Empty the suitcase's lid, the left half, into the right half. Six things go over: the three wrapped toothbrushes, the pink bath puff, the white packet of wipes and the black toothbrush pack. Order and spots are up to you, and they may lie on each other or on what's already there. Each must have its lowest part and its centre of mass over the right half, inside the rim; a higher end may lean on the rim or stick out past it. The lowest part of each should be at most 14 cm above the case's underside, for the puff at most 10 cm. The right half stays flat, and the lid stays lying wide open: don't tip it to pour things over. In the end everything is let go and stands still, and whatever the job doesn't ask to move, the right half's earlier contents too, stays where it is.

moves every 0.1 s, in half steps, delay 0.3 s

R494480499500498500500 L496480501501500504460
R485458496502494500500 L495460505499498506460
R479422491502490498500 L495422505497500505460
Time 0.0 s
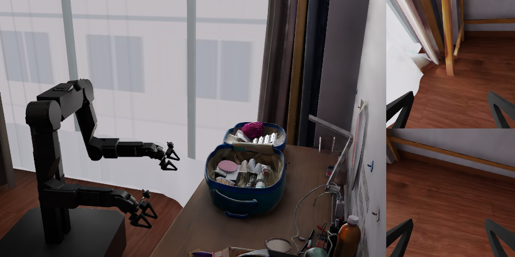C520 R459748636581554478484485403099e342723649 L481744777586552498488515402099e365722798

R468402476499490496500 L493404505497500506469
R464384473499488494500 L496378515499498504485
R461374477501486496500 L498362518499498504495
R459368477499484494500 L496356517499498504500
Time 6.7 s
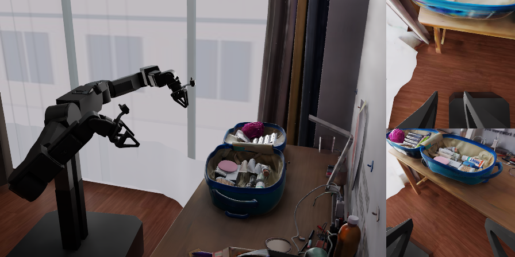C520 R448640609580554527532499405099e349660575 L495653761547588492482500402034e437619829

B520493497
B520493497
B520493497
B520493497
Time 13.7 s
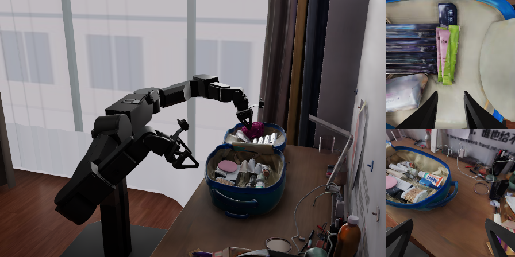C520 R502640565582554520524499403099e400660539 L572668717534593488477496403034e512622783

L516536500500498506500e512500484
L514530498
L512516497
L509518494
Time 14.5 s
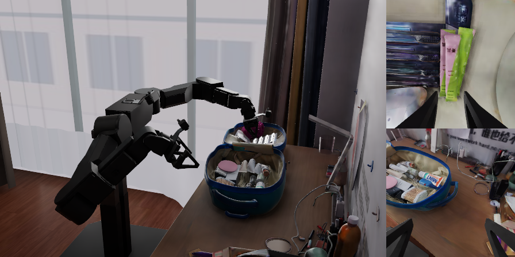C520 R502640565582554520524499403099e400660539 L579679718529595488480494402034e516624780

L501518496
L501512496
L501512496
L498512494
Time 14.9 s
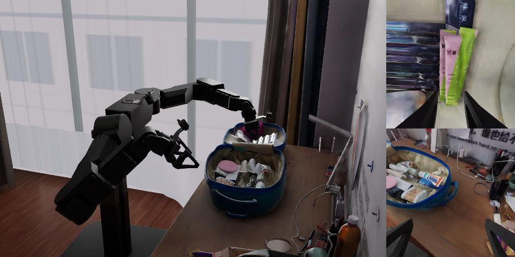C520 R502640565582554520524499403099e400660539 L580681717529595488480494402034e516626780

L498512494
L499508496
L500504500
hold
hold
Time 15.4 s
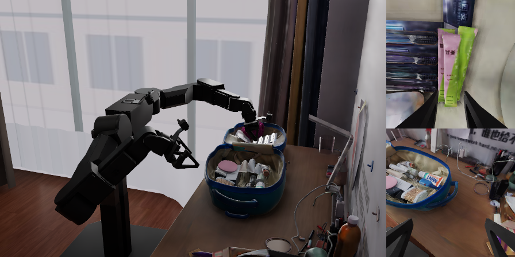C520 R502640565582554520524499403099e400660539 L579682717528595488480494402034e517626779

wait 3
L503514497
L505526495
L503526495
L503520495
L505514497500502500500
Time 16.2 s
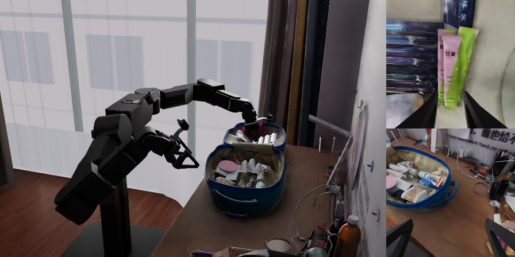C520 R502640565582554520524499403099e400660539 L580684717529595488480494402034e517627779

L503512497
L504512499
L504512499
L502510499
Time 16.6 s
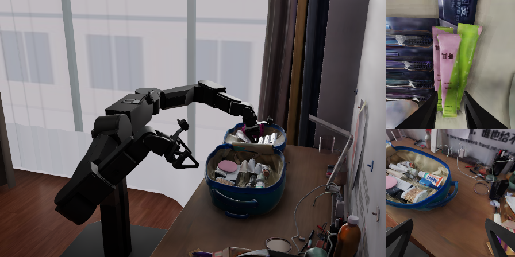C520 R502640565582554520524499403099e400660539 L580688716528595488479494402034e518629778

L501510498
L506510498
L503510497
L502504499
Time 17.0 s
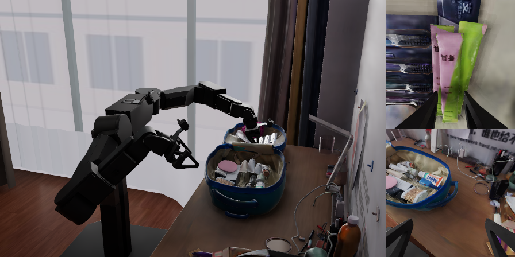C520 R502640565582554520524499403099e400660539 L581690716528595488479494402034e519630777

hold
hold
hold
L500498500500500500466
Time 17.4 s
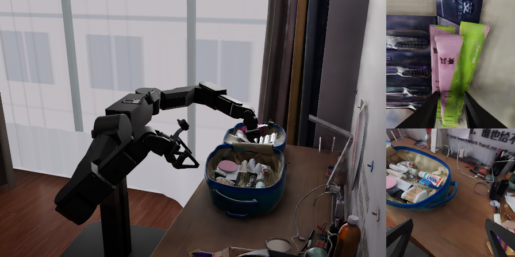C520 R502640565582554520524499403099e400660539 L581692715528595488479494402034e519630777

L500500500500500500466
L500500500499500498476
L499500498500500500476
L498500499500500500476
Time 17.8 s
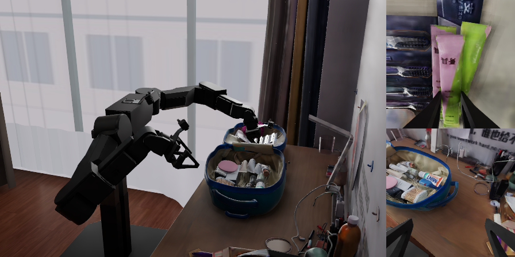C520 R502640565582554520524499403099e400660539 L582692715528595488479494402025e519630777

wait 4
L499476498500502500490
L500454494501504502490
L502420485502508499490
L504398476503512497490
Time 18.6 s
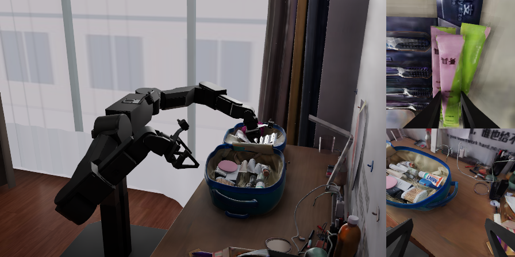C520 R502640565582554520524499403099e400660539 L582692715528595488479494402025e519629777

L499396449504518499490
L497402431506520500490
L496434420506518500490
L501460425504512499490
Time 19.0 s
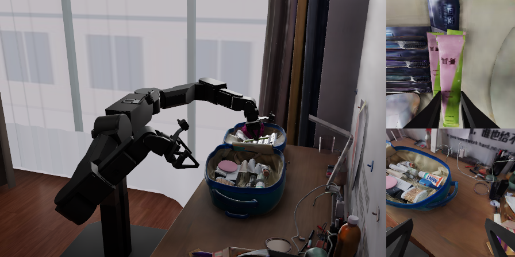C520 R502640565582554520524499403099e400660539 L580678712523597488474494404025e520624775

L498480435504510501490e522462443
L501486456504506499490e512460458
L503482456505506497490
L501488446502504499490
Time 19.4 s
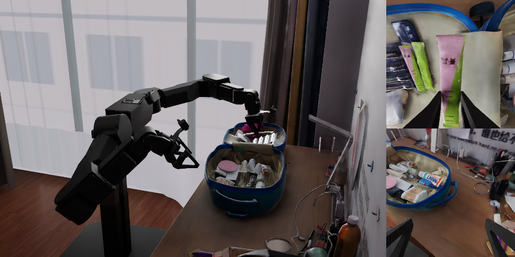C520 R502640565582554520524499403099e400660539 L577668696518598488461496408025e525616765

L494496429502508501490
L495496448502506501490e512472449
L498496451502504501490e509468448
L505490449506504498490
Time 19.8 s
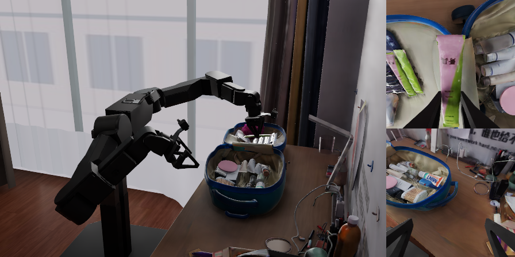C520 R502640565582554520524499403099e400660539 L576667686518598489456498410025e528612756

L497490426502508499490
L499494447502506499490
L498504453502504501490
L501512448503504505490e507484438
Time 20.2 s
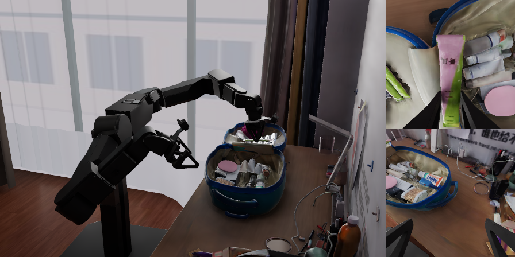C520 R502640565582554520524499403099e400660539 L574667674515598491452499413025e531608745

L494518429506508507490e507484417
L504510458508504500490
L509516471505500503490
L509532477504496507490
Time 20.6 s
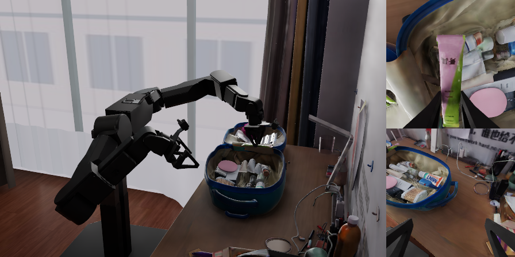C520 R502640565582554520524499403099e400660539 L571670662510599492447498415025e533607734

L505542472506496509490
L497536482506500509490e501500456
L504528491503498505490e498494468
L516518498506496498490
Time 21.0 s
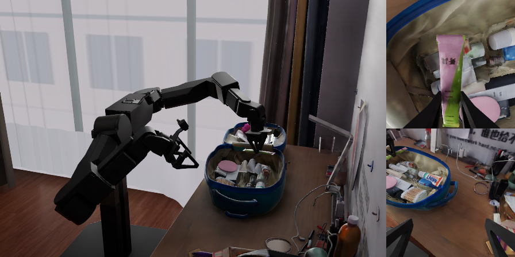C520 R502640565582554520524499403099e400660539 L572672655508600495446500416025e534607725

L513512493502498501490
L506514492503500503490
L505514497
L504516501
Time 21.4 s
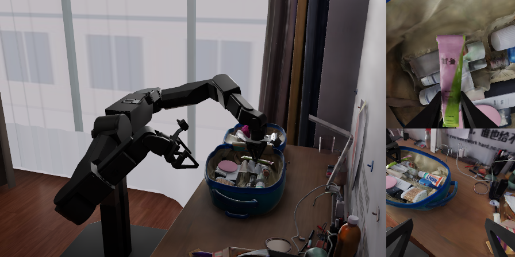C520 R502640565582554520524499403099e400660539 L570681652502600499445500416025e535609717

L504516501
L504516501
L504518501
L504516501
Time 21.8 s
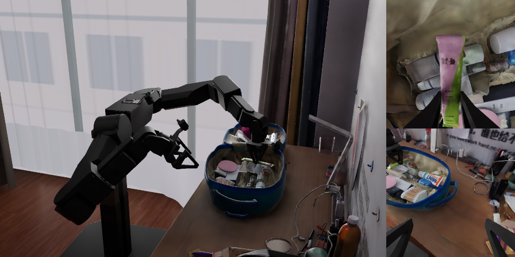C520 R502640565582554520524499403099e400660539 L570683651500600500445500416025e535610715

L504510501
L504504501
L504500501
L504500501
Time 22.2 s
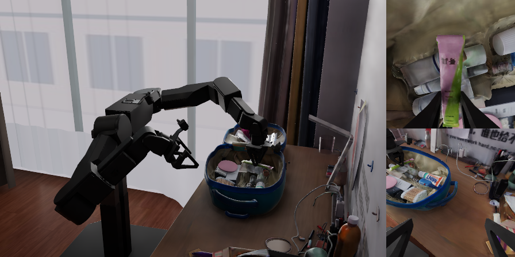C520 R502640565582554520524499403099e400660539 L570685651500600500445500416025e535612715

L504500501
hold
hold
L501500502500500500518
L501500502500498500518
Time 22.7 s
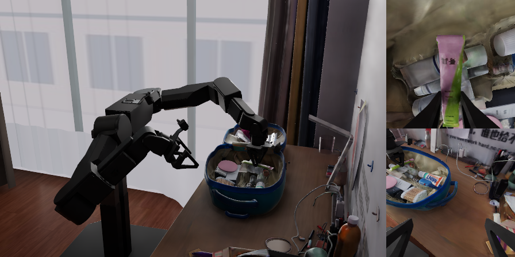C520 R502640565582554520524499403099e400660539 L570686651500600500446500416025e535612715

L500500500500500500516
hold
hold
hold
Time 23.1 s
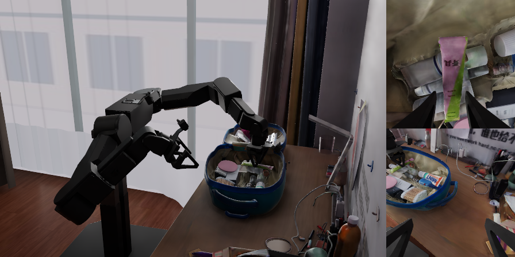C520 R502640565582554520524499403099e400660539 L570686651500600500446500416040e535612715

hold
L501478502
L501456504
L511430520496494491500
L520412536489490482500
L518428561487490481500
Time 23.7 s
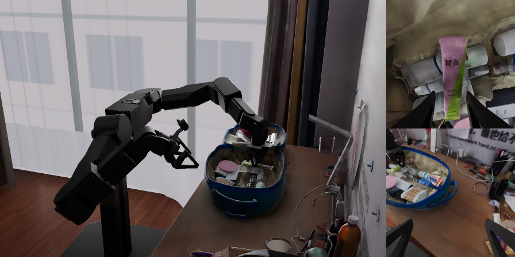C520 R502640565582554520524499403099e400660539 L570686651500600500446500416041e535612715

L514448571486490485500
L508460570488492487500
L503472541492496492500
L501478543494496493500
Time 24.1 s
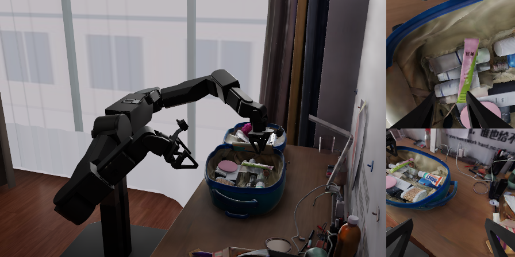C520 R502640565582554519523499403099e400660539 L574673656510599496451502413041e533604722

L509484558494494493500
L513484579493490496500
L513484559495492495500
L509488551497494495500
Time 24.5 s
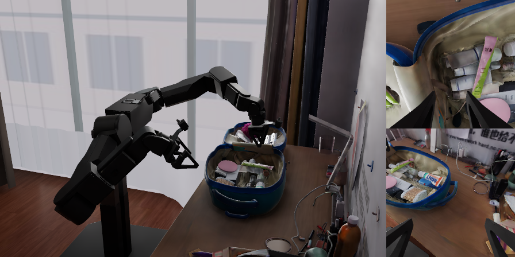C520 R502640565582554519523499403099e400660539 L576669667516598492456500410041e531603735

L509492558497494495500
L515492581494490493500
L512492561495492495500
L506500554495494497500
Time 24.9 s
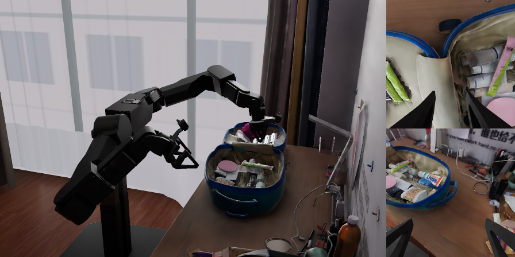C520 R502640565582554520524499403099e400660539 L579667678519598490461498408041e529603745

L509506558497494495500
L513512581496490493500e479532570
L508510560497492497500e485528552
L499530544494496502500
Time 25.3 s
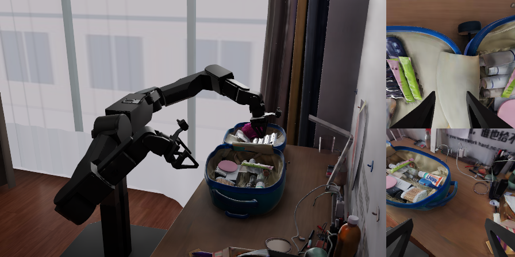C520 R502640565582554520524499403099e400660539 L582667687522597488466496406041e527604753

L503538543495498497500
L504544555495494497500
L506550548496494499500
L504544522
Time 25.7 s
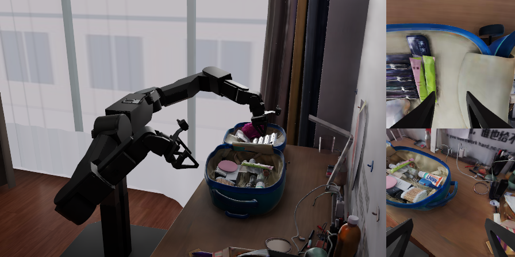C520 R502640565582554520524499403099e400660539 L586670700527595488471496404041e524608762

L504540514
L506528515
L510520516
L512518515
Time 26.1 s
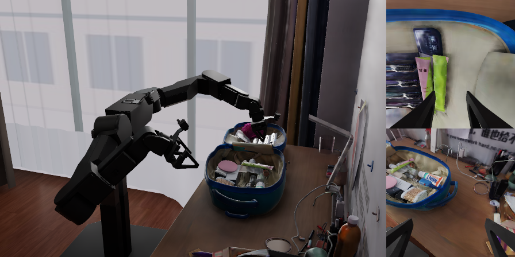C520 R502640565582554520524499403099e400660539 L587679706528595486472494404041e523614767

L509518512e502522508
L506516509e502522506
L505516503
L507512504
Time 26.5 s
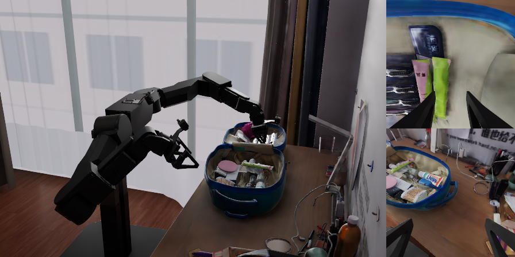C520 R502640565582554520524499403099e400660539 L588683706528595486472494404041e524616767

L507510504
L505506503
hold
L504498499
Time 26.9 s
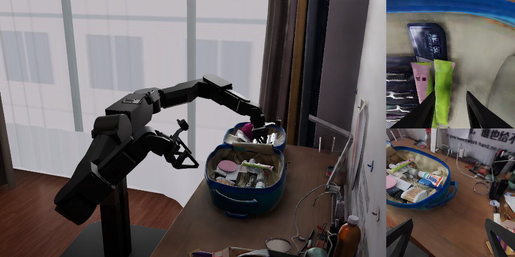C520 R502640565582554520524499403099e400660539 L589686707528595486473494404041e524619767

L504496499
L502496499
hold
hold
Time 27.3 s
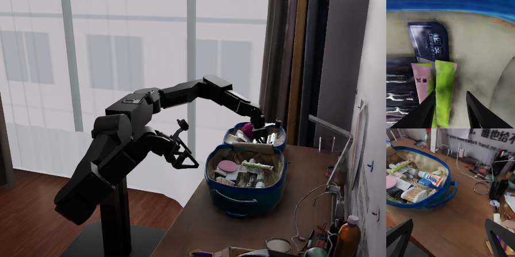C520 R502640565582554520524499403099e400660539 L589687707528595486473494404041e525619767

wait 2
L502506499
L504512499
L504516499
L505516497499500498500
L506514492
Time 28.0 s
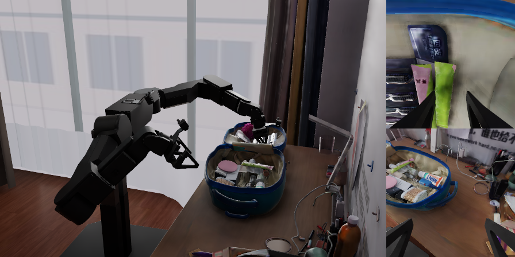C520 R502640565582554520524499403099e400660539 L589687707528595486473494404041e525620767

L504516491
L502512493
L501512496
L501512498
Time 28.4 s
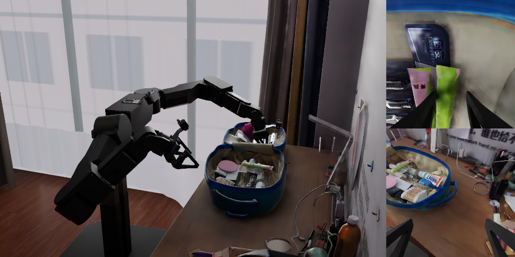C520 R502640565582554520524499403099e400660539 L590689707529594485474493404041e525621766

L501510498
L501510498
L501510498
L501512498
L501510496
L499508496
L501508496
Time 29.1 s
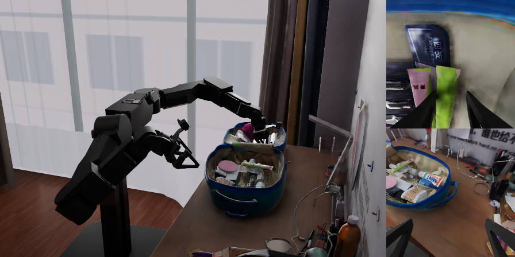C520 R502640565582554520524499403099e401660539 L590689707530594485474493404041e525621767

L501508496
L501508496
L499508496
L499508496
L499508496
L499508496
L499508496
L499508496502500501488
L499508496502500501488
L500508498502500501492
L499510504
L499510504
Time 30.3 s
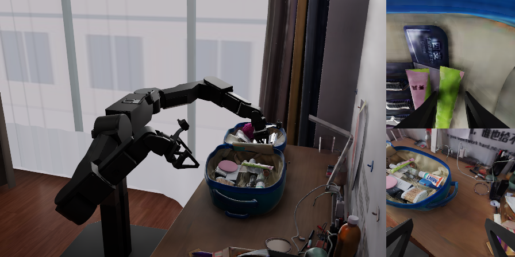C520 R502640565582554520524499403099e401660539 L591689706530594485473493404033e525621766

L499510504
L499510504
L499510504
L499510504
L499510504
L499510504
L499510504
L499510504
L499510504
L499510504
L499510504
L499510504
L499510504500500502472
L499510504502500501472
L497510505502498501474
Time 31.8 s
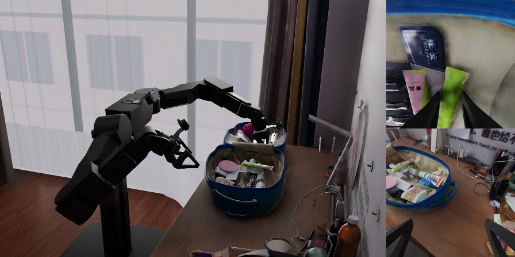C520 R502640565582554520524499403099e401660539 L591689706530594485473493404029e525621766

L495508503500500502474
L494508501500500502474
L495508503
L495508503
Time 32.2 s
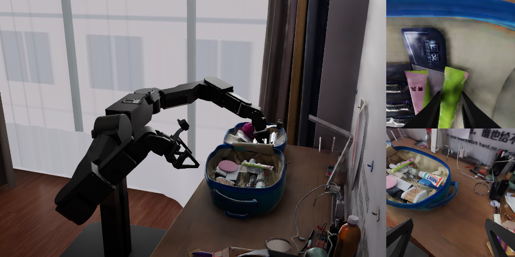C520 R502640565582554520524499403099e401660539 L591689706530594485473493404027e526621766

L494508501
L494508501
L494508501
L494508501
L494508501
L494508501
L494508501
L494508501
L494508501
L494508501
L494508501
L494486500501502504490
L493464498
L495428489501506506490
L496402476501512506478
L497388457501514506491
L497378447502514508493
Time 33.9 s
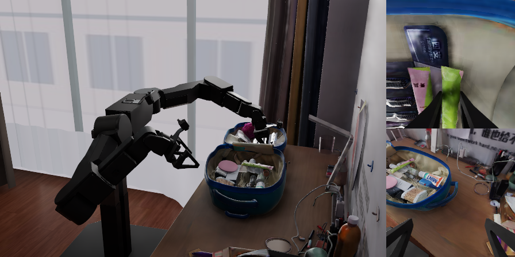C520 R502640565582554520524499403099e401660539 L590687707527595487473494404016e525620765

L496400437501512504493
L497428431498508500493
L486452429499508504493
L493462456
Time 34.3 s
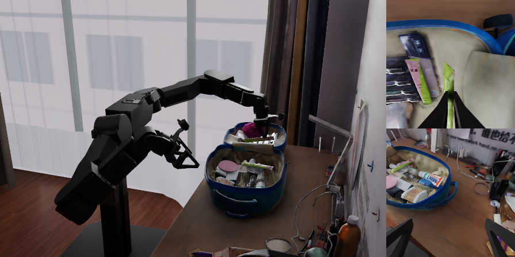C520 R502640565582554520524499403099e401660539 L587671699517598488464495407007e526611760

L494468452498504501493
L489468443499504502493
L485468419499506502494
L489470441498506499494e501466456
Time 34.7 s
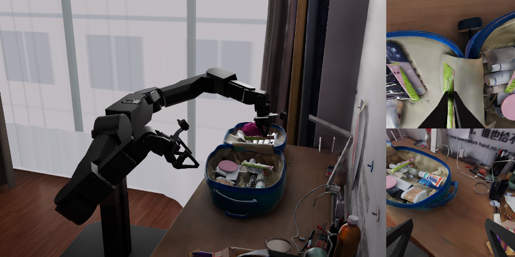C520 R502640565582554520524499403099e400660539 L585667688512599489460495409007e529607750

L491470449496504499494e498466461
L493468450502502499494
L485474425501506502494
L488478445498506501494
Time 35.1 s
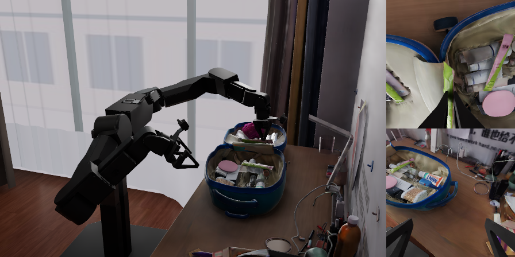C520 R502640565582554520524499403099e400660539 L581666676507599488457493410007e531605741

L489478451496504501494
L490478447497502503494
L484478424499506502494
L484480440499506502494
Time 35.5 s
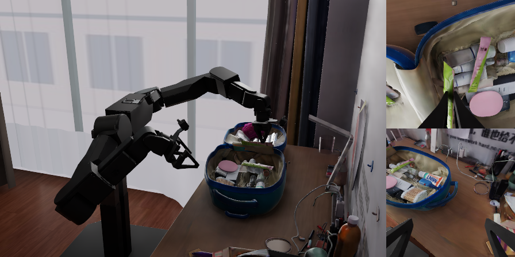C520 R502640565582554520524499403099e400660539 L578665665506599490453494412007e532603731

L486482446497504503494
L489482441497502505494
L482482422497504505494
L484482440
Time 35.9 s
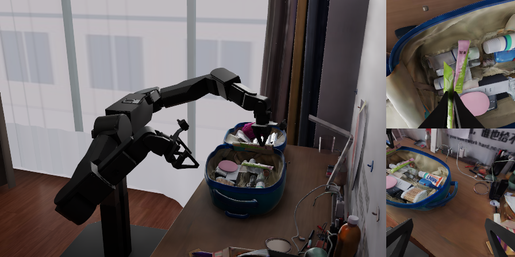C520 R502640565582554520524499403099e400660539 L576665654503600491451494413007e532602721

L489490449497504503494
L490496445498504507494
L482504424498506507494
L483496444499506504494
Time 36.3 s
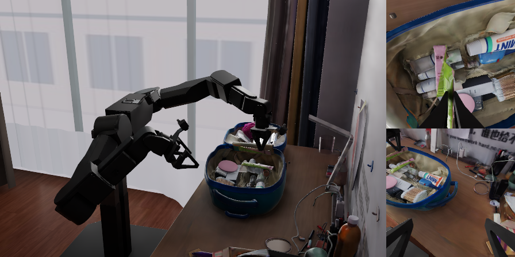C520 R502640565582554520524499403099e400660539 L572665643500600492449493415007e532603711

L489508459
L497524464499498504494
L491538457500500506494
L487546458502502506494
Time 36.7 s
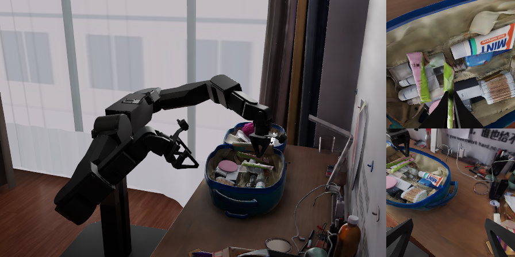C520 R502640565582554520524499403099e400660539 L569668633495600494445492417007e531606700

L495540474501500504494
L505534486
L504518493501498502494
L502510493
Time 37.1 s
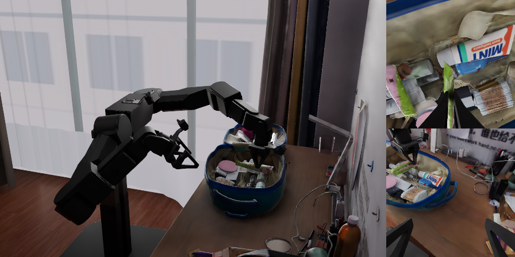C520 R502640565582554520524499403099e400660539 L567678625490599495445490417007e531612693

L504508491
L502512491499500502494
L500512494
L505500495
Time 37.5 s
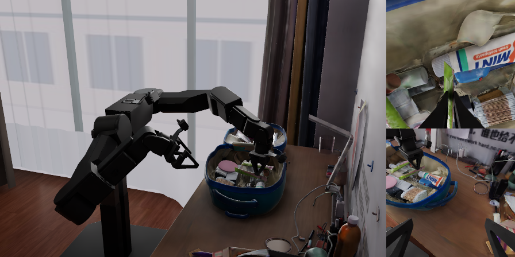C520 R502640565582554520524499403099e400660539 L566684624488599496446490416007e531617689

L503498497
L501504498
L501510498
L499516498
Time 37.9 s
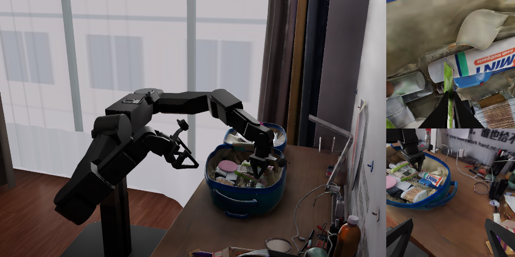C520 R502640565582554520524499403099e400660539 L566687623487599496447489416007e531619688

L498518499
L498516499
L498516499
L496516499
